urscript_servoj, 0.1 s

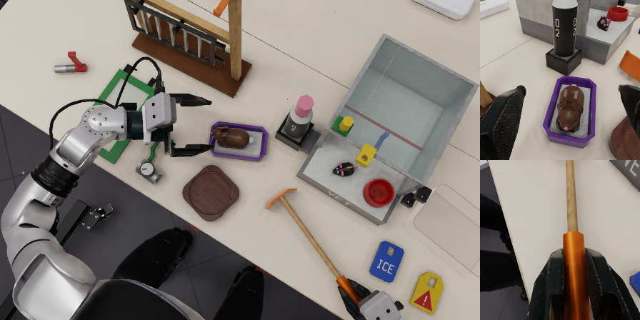R joints 7 -63 -4 3 33 -4 69, 214 -214 39, 34 77 -54, 92 -40 0, 17. L joints -14 49 0 -5 -38 19 -48, 322 142 104, 58 -77 -26, -80 -60 0, 77. Camera 145 -36 849, 20 12 -97, 52 -85 0
servoj([0.1283, -1.0924, -0.0727, 0.0576, 0.5749, -0.0723, 1.2118]) # right
rq_move(202) # right
servoj([-0.2492, 0.8590, 0.0040, -0.0910, -0.6621, 0.3402, -0.8381]) # left
rq_move(16) # left

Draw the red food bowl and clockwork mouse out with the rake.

servoj([0.1107, -1.0609, -0.0432, 0.0959, 0.5429, -0.1066, 1.2117]) # right
rq_move(255) # right
rq_move(17) # left
